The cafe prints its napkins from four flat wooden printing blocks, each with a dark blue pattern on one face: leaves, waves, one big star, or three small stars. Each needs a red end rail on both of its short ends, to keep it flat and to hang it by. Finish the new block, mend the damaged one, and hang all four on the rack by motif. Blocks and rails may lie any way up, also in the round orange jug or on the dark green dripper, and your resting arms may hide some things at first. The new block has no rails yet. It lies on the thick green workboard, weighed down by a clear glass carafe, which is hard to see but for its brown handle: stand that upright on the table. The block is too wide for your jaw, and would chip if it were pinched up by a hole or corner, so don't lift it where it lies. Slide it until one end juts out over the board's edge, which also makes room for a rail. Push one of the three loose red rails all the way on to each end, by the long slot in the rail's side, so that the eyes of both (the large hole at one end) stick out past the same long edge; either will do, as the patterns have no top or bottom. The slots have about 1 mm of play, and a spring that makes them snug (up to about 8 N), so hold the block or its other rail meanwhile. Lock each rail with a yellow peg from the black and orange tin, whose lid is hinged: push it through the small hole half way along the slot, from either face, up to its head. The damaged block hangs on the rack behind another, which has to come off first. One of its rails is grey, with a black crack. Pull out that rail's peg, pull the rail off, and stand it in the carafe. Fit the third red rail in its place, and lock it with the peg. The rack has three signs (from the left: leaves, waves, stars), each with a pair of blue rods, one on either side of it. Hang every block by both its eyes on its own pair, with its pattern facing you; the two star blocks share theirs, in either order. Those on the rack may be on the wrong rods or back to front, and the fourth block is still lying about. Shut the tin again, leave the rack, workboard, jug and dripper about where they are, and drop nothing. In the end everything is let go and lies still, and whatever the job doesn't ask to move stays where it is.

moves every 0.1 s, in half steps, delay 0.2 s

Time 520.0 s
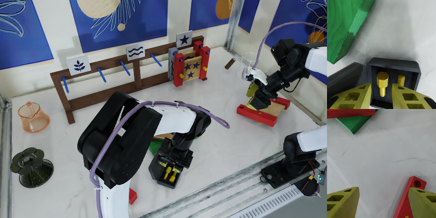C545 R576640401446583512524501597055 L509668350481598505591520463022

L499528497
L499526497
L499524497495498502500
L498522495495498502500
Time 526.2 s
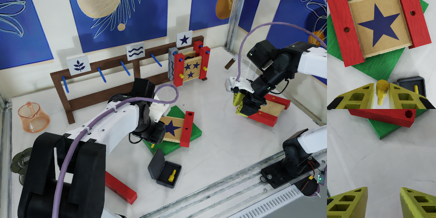C545 R563639389453588502497496600034 L499648368529588539587493451014

R465494470511486481493 L519434552552526470500
R463502469512486477500 L522430555556530468500
R465500471511486479500 L517432551551526472500
R459504469513484480500 L514438552551528472500
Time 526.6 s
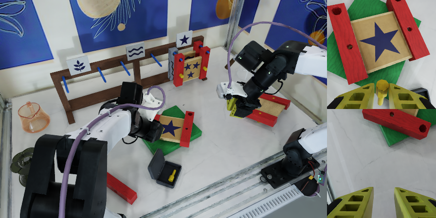C545 R556638382459591501482491598022 L498648373542578547583488446014

R457506468516484479500 L519442552552530470500
R460508472515484480500 L515448546549528473500
R458512471515484480500 L514446543549526473500
R456516472517482481500 L516438544552528475500
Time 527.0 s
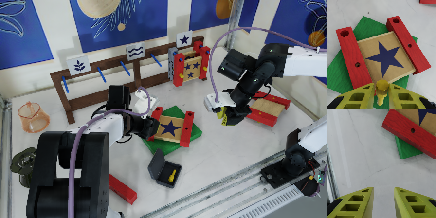C545 R548640373468595499465490593022 L496647379554564554579485440014

R458514471516482483500 L514438539549526478500
R455518467516480483500 L511440535549524478500
R450518469519480482500 L510440533551524479500
R451514472516480483500 L509442528546522481500
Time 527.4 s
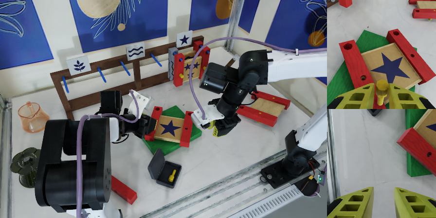C545 R540643366477597499451490587022 L495647384564551558573483434014

R453518468516478483500 L509444528543522482500
R455520467517476481500 L508442526543522482500
R461518470517476481500 L508446521538520482500
R458522466518474479500 L506456516536518483500
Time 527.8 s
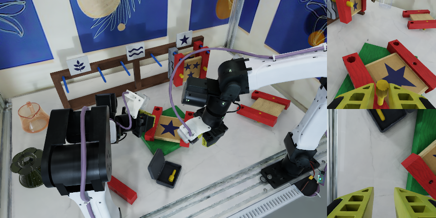C545 R531647358484599501439489579022 L495646388571537560568486428014

R458524466520470478500 L507464514535518485500
R463522469520472480500 L506468511533516488500
R466524468519470478500 L508476508530514491500
R473522473519470476500 L509478504528514495500
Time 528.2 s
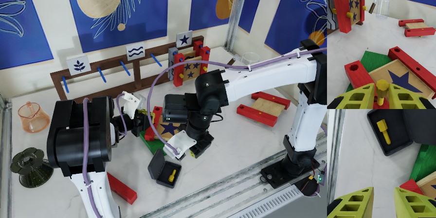C545 R521650350491599504428491569022 L494648391576527559564486425014

R472520475519470478500 L508484501526512496500
R489518484518476479500 L506482501523510497500
R500516491517480481500 L505478498519508497500
R502514495517482481500 L505478498513506499500
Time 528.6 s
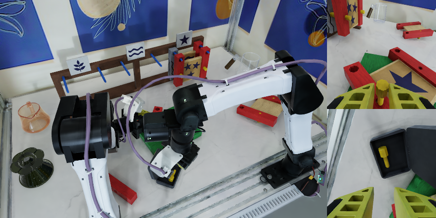C545 R513654343496600507419493558022 L494650392578520559561489422014

R498514495514482482500 L505476498512506499500
R502516495514484482500 L505476498511506500500
R507516499514486484500 L505478498511506500500
R509514500514486484500 L503478497511506500500
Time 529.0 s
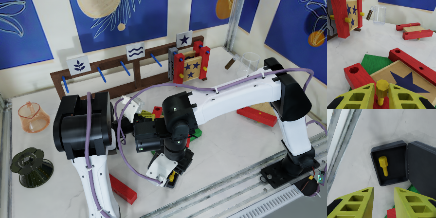C545 R510655340499600510415495552022 L494650392579519559561490421014

R507512499514486484500 L503480499511504500500
R503512499513486486500 L502484501508504501500
R506512501513488486500 L502488501
R513512506513490486500 L499492502
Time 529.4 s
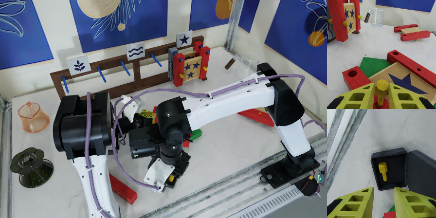C545 R509657338502599511413496548022 L495648391580517558559492420014

R516510509512492488500 L499492502
R518508510512494488500 L498492504
R516508509511494490500 L498492504
R516508509511494490500 L498492504
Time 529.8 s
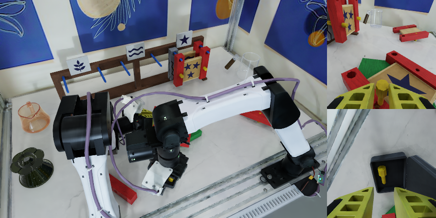C545 R508657337503599512411497546022 L495648391581516557558492419014

R516508509511494490500 L498494504
R512506507510496491500 L498494504
R508504506507496494500 L499494502
R504500506 L499496502
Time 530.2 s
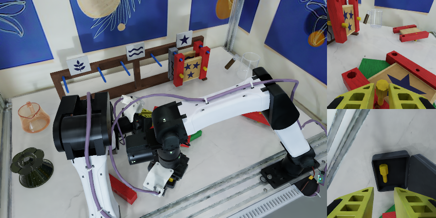C545 R509658338505599514411498545022 L495648391581516557559493419014

R503498503
hold
hold
hold
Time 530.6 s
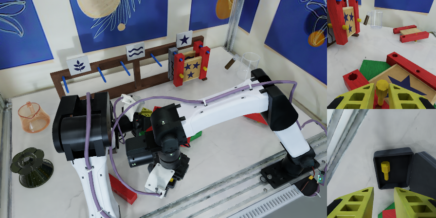C545 R510658338507598517410499544022 L495647391581516557559494419014

L497508501
L496512505
L496514505
L497514503
L499516502
L500518500
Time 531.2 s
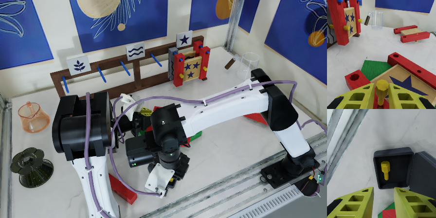C545 R510658338507598517410499543022 L494647392580516558559495419014

L500518500
L500518500
L500516500
L500510500
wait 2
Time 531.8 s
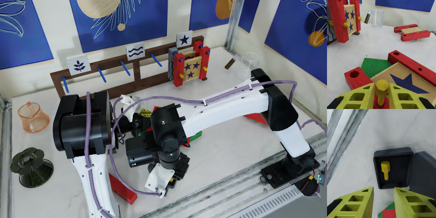C545 R510658338507598517410499543022 L494649392580516557559493419014

hold
hold
hold
L502508501
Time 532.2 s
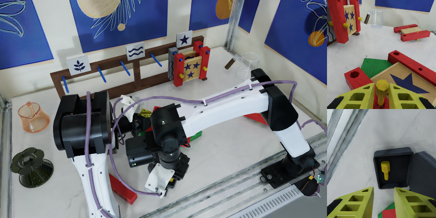C545 R510658338507598517410499543022 L494648392580516557559494419014

L503514499
L503518499
L503518499
L503522499
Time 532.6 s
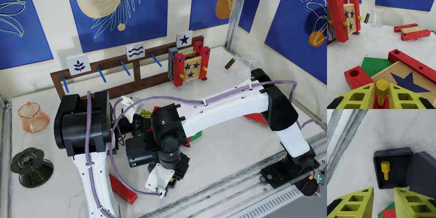C545 R510658338507598517410499543022 L494650392581516557559494419014

L502528501
L502532501
L503530499
L503522499
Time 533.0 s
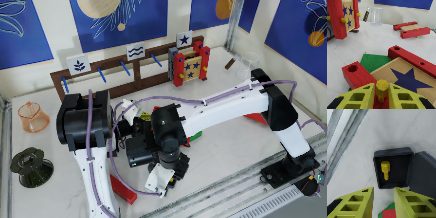C545 R510658338507598517410499543022 L494653392581516556558494419014

L501522498496496500500
L500530496489494500500
L498536495485492500500
L499542493481490498500
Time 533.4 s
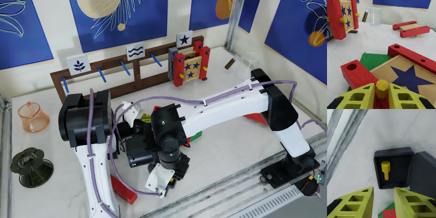C545 R510658338507598517410499543022 L495654392582514556557496418014

L499548493478490499500
L498554490475490498500
L499556488475490498500
L499556488475490498500
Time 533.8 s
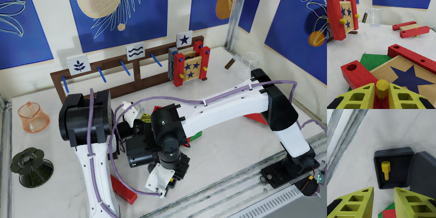C545 R510658338507598517410499543022 L495654392582514556557497418014

L499556488474490500500
L499556488474490500500
L499556488474490500500
L499556488474490500500
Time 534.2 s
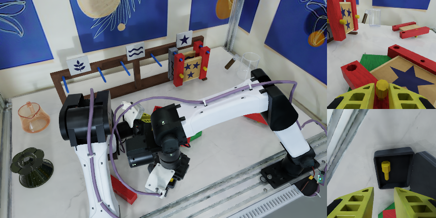C545 R510658338507598517410499543022 L495654392582513556556497417014

L499556488474490500500
L499556488474490500500
L499556488474490500500
L500538491478490499500
L500520496483492499500
L500508496487494501517
L501496498491494500517
L501496498489494500511
L501496498491494500500
L501496498491494500500
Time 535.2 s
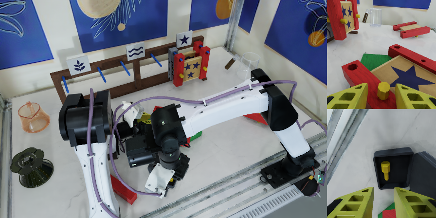C545 R510659338507598517410499543022 L494654392582513556557496418030

L501494498493494501500
L501494498493494501500
L500494500495494502500
L500496500497496501500
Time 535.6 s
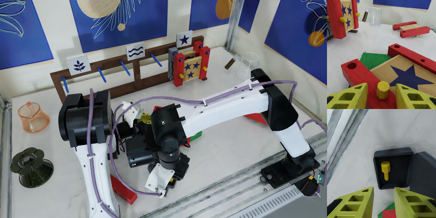C545 R510659338507598517410499543022 L494655392582514556557495418030

hold
L502506496
L502502496
hold
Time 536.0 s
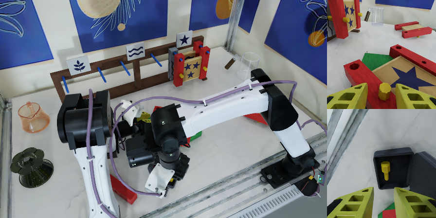C545 R510659338507598517410499543022 L494654392580516557559494419030

hold
L502496501
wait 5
L502484501
L502470501
L505464504494502515500
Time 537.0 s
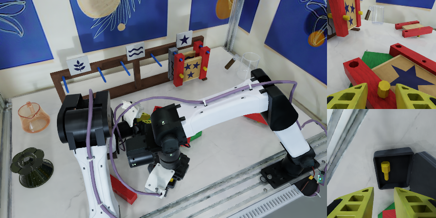C545 R510659338507598517410499543022 L494654392580516558559493420030

L509470508485504530500
L507488510478504545500
L501516503469504550500
L494550489466502538495
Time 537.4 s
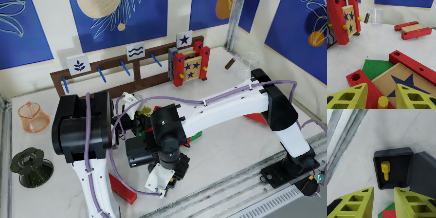C545 R510659338507598517410499543022 L495645394579521557558501419030

L492562479468500523495
L494552478475500511495
L497530488486500507495
L498516495492502503495
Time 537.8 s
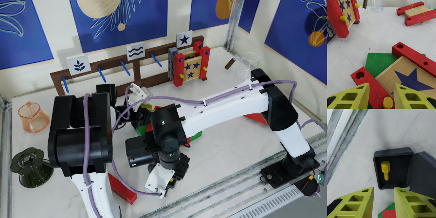C545 R510659338507598517410499543022 L495646394575539554557503418026

L499510497495502502495
L500504500497502501495
L498500504498500499495
L500500504
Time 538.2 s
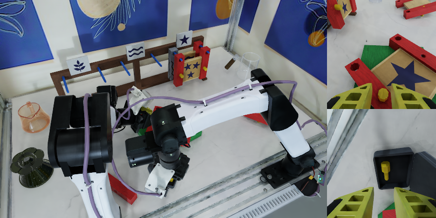C545 R510658338507598517410499543022 L495649392574543551557501418019

hold
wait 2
L499506502497500501495
L499510502496500505495
L499518502496500505495
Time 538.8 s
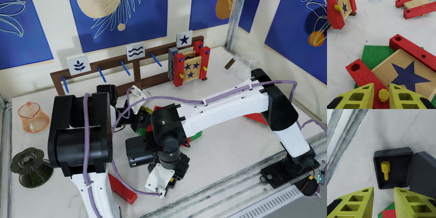C545 R510658338507598517410499543022 L495648393574544551557501418014

L501526498496500505495
L502534496497502503495
L500534496
L499534493497500503500
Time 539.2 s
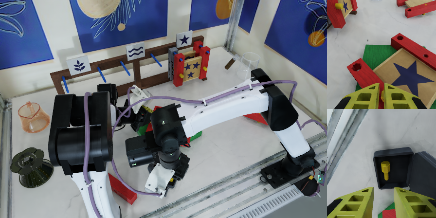C545 R510658338507598517410499543022 L495649394573545551557501418002

L498532490497498503500
L498530490496498505500
L497534486494498504500
L498538484492498503500
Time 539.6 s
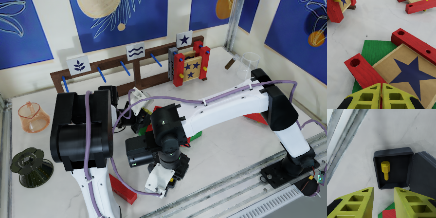C545 R510658338507598517410499543022 L495652394573547550557499418000

L499540482492498503500
L499540482490498502500
L499536482492498503500
L500534485492500503500
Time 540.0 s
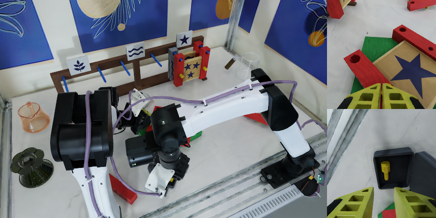C545 R510658338507598517410499543022 L494654393572548551558499419000

L500534485492500503500
L498534484492500503500
L500532485492498503500
L501532483492498503500
L498532484490498502500
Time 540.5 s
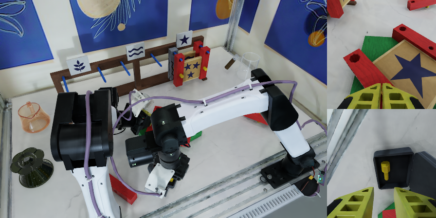C545 R510658338507598517410499543022 L494654393572548551558499419000

L498532484490498502500
L499532482488498501500
L499532482488498501500
R498518505498494499500 L502510486491500500500
